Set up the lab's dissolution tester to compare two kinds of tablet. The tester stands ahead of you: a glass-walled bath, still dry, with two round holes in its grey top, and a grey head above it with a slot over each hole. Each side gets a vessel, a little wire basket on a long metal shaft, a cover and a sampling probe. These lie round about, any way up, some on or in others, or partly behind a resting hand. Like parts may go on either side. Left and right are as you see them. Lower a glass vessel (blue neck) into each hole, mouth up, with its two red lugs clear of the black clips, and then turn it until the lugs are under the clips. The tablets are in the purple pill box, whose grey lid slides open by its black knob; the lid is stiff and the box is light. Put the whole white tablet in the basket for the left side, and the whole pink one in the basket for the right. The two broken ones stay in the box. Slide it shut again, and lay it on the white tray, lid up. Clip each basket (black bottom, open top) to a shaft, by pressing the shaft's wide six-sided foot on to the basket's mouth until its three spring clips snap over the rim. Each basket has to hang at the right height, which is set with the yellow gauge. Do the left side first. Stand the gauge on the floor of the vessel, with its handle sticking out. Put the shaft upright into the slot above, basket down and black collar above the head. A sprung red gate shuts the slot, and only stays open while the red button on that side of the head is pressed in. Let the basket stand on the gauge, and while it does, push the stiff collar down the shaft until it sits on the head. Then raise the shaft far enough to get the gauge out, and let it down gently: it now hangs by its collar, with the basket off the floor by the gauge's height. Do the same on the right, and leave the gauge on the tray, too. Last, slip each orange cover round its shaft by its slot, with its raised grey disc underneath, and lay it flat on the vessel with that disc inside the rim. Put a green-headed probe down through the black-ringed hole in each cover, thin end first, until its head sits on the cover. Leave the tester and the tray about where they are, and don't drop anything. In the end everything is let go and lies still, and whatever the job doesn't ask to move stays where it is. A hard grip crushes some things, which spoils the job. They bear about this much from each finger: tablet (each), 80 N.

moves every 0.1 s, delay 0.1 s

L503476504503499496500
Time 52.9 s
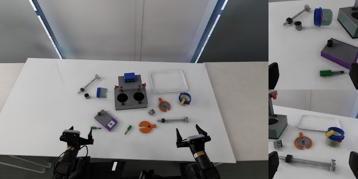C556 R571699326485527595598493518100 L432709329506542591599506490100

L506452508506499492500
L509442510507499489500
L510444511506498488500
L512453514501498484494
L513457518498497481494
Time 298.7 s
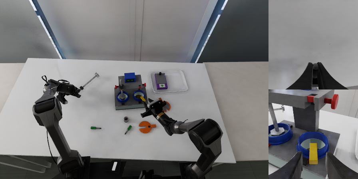C556 R521711372451530582586501551033 L408733402533585541423500564009

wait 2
R494501486499496499500 L498489494501501501492
R488501472498493498500 L497478488502502502492
R486502465497491498500 L496474485503503503492
R488503462497491497500 L495474476504505504492
R490504462497491497500 L495477469506508505492
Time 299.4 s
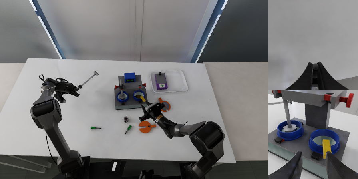C556 R517711365446532578582501557033 L407725400532584543425495566009

R491504460497491497500 L496476464507510506492
R494504471497493498500 L497485474505507505492
R496504469497493497500 L501485475506508505492
R496505464497492497500 L503483471507509506492
R496505461497491497500 L504483469508510506492
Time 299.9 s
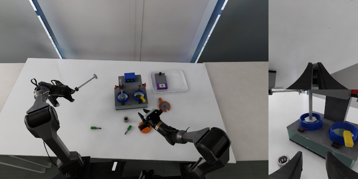C556 R513711352439536570576501565033 L406715388530583546434483573009

R498507458497490496500 L506483470509511507492
R500507457496489496500 L509485470509512507492
R501507460497490496500 L509488473508511507492
R501506473498493497500 L511488471509513508492
R501504486498497498500 L514488469510515510492
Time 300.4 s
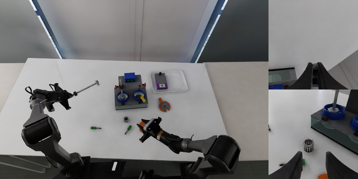C556 R511712337431541560566501575033 L408707376529581551449467580009

R502503494 L517490469511517511492
R503502496 L519492471511518511492
R502502497 L520494474511518511492
R502502497 L520495476511518511492
R502502498 L521496480510518511492
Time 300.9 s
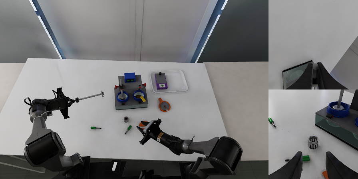C556 R511713335431542558564501576033 L415702364529577556477448583009

R502501499 L521497482510518511492
L521498484510518511492
L522499486511519511492
L522499488511519511492
L522499490511519511492
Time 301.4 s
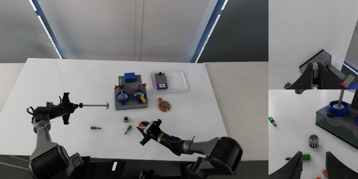C556 R511713334431542558564501577033 L422699357530574560508435576009

L522499491510519511492
L522499492510519511492
L522498493510519510492
L521498494510519510492
L521498495510520510492
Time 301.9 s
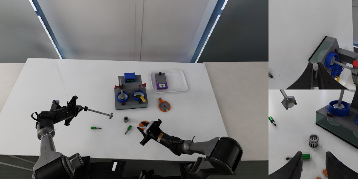C556 R511713334431543558564501577033 L430697354534571562539429559009

L521498496511520510492
L521497497511520509492
L522497497511519509492
L522496498511519509492
L522496499511519509492
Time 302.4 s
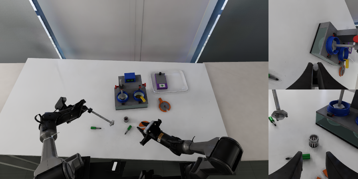C556 R511713334431543558564501577033 L437695353541567562563430534009

L521495500511520509492
L521495500511520509492
L521493500512520508492
L521492502512519508492
L522490503513519508492
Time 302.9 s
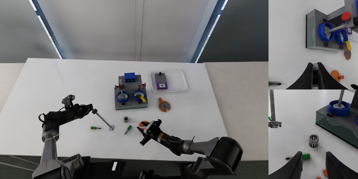C556 R511713334431543558564501577033 L446693352549564559578438503009

L522489504513520508492
L522488505514520507492
L522488505513520507492
L523489505513519506492
L524491505512519506492
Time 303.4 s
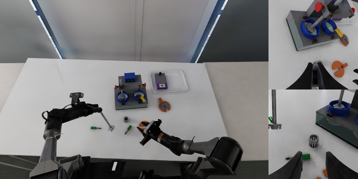C556 R511713334431543558564501577033 L455688353557560556582451470009

L523492505511518505492
L521492505510516504492
L517493505508514503492
L511497504505508501491
L509498504504507500492
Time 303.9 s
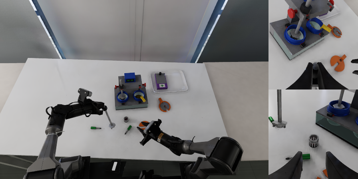C556 R511713334431543558564501577033 L463684353564557550575464445009

L509499504503506500491
L510498505503506500492
L510497504503506500492
L510497504504506500492
L510498505504506500492
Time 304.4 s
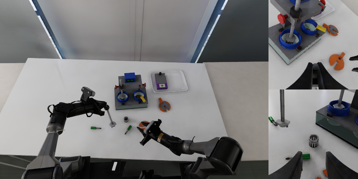C556 R511713334431543558564501577033 L466683353567556548571470436009

L507499505502504499491
L504500505
L502501504
L502502504
L502501504
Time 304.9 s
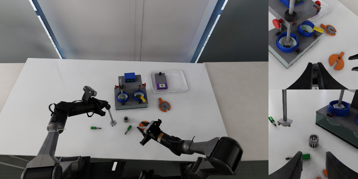C556 R511713334431543558564501577033 L468682354569556547568473432009

L501501503
hold
hold
hold
hold
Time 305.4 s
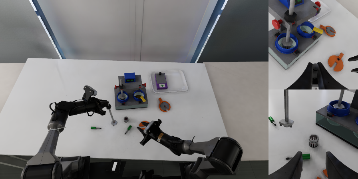C556 R511713334431543558564501577033 L468682354570555546568471432009

L509497500505507502491
L518493500509513504492
L526490500513518505492
L528488500514520505492
L529489499514520504492
L529489499514519504492
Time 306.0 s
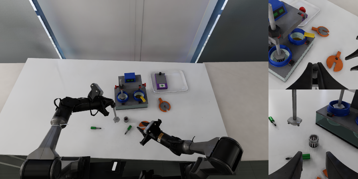C556 R511713334431543558564501577033 L477679355575553539554485417009

L521493498510513502492
L518496498508511502492
L517499498507510502492
L517500499506509502492
L513503500504506501492
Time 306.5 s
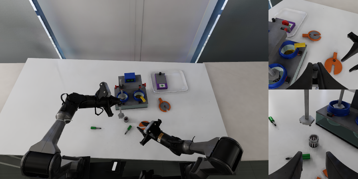C556 R511713334431543558564501577033 L486677354581551531537498407009

L508505501503502500492
L505507501
L503509501
L502512500
L502513500
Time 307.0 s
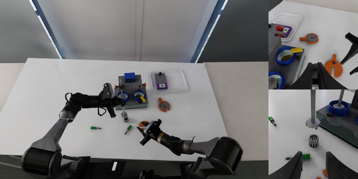C556 R511713334431543558564501577033 L489678353582549529532501405009

L501511500
L500508500
L499506500
L499505500
L499505500
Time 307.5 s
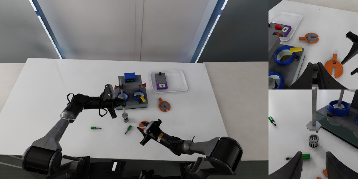C556 R511713334431543558564501577033 L490680353582549529533502405009

L499504500
L499502500
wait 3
L501499497
L502499495
L502498495
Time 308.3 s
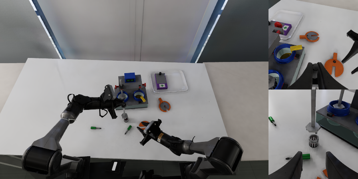C556 R511713334431543558564501577033 L490681353581550529533501406009

L501497496
L502498498
L502502498
L502501499
L502501499
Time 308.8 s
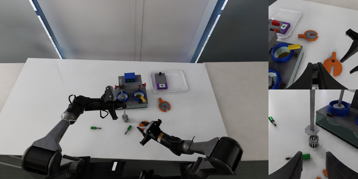C556 R511713334431543558564501577033 L491683352581551529534500406009

L503502499
L504505499
L504506500
L503504500
L501502500
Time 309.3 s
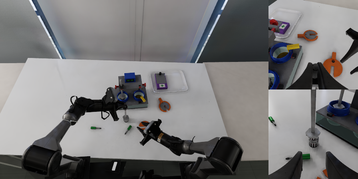C556 R511713334431543558564501577033 L492685352581550530534501406009

hold
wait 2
L498495501
L496491502
L495487502
L495484501
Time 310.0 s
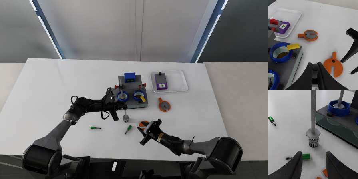C556 R511713334431543558564501577033 L492684352581550530534501406009

L496487500
L498490499
L501495498
L503498497
L503498498
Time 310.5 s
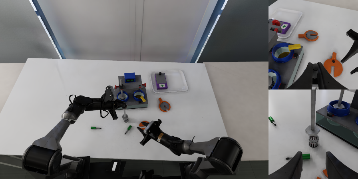C556 R511713334431543558564501577033 L491683353581550529534500406009

L502500498
L503502499
L503505499
L503506500
L502504500
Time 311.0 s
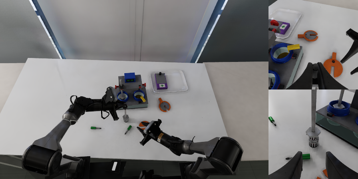C556 R511713334431543558564501577033 L492684352581550529534501406009

L502502500
hold
hold
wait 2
L500502500
L500504500
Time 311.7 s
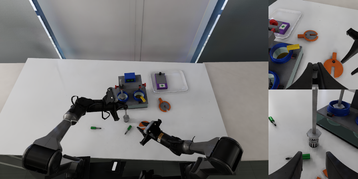C556 R511713334431543558564501577033 L492685352581550530534501406009

L500505500
L500506500
L499505500
L499505500500501501491
L499505500
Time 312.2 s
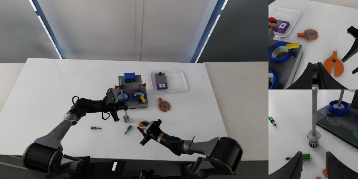C556 R511713334431543558564501577033 L492687352581550530534501406009

L499506500
L498507499
L498508499499501502492
L498508499
L498508499
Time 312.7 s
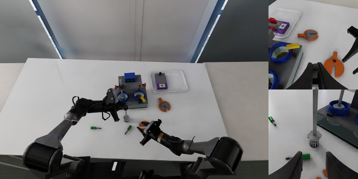C556 R511713334431543558564501577033 L492687352582549530533502406009

L498508499
L498508499
L498507498
L498505498
L499504498
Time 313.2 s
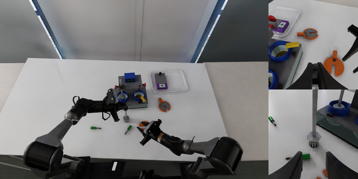C556 R511713334431543558564501577033 L492688352581550529533501406009

L499503499
L499503499
L499502499
L499502499
L499502499
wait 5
R504498511501499501495 L500495500
R507495521502498502495 L501490500500500499491
R508492529502496503492 L500480501
R506490531502494503494 L500470502501498498491
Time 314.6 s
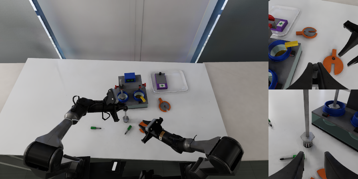C556 R514713338431542558565501576028 L492688352581552528532501405009

R507488535503492504492 L502457503501495497491
R509488537503492504495 L506444505503491495491
R511488538503492504492 L509441507503488494492
R511488539502492504494 L510444508503486494491
R510489534502492503500 L509451508503486494491
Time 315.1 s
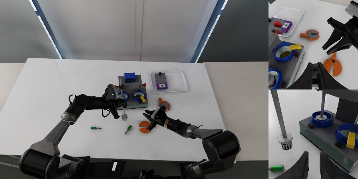C556 R519708353425537554558500581015 L492678352577554532538501408009

R510490535502492503495 L509457510503485494491
R511490536502493503495 L511461511504486494491
R512490539501493504500 L512463512504486494492
R512490540501493504500 L512464513504485494491
R511490540501493504500 L513464513504485493491
